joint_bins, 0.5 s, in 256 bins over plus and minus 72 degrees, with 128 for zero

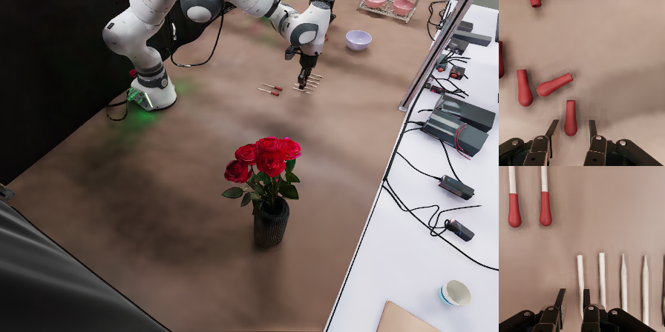R joints 4 46 37 -97 -37 128 -125, 533 -141 42, -2 -3 -100, -5 100 -3, 21. L joints 31 17 -42 -150 32 160 62, 401 412 18, -2 0 -100, -98 19 2, 36. Camera 847 -1140 869, -29 48 -83, 86 51 0

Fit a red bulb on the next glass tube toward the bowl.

128 130 127 129 127 129 128 61 128 129 129 128 129 128 127 104
